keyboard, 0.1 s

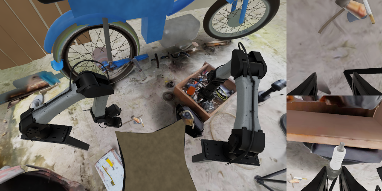R 380 840 431, -20 97 -15, 66 2 -75, 19. L -207 885 280, 28 96 6, 94 -26 -22, 47. Camera 1030, -3 87 50, 100 3 0

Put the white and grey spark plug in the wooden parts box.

R> d24 f5 w3 k1 e1 x5 L> d14 r1 w15 k2 q7
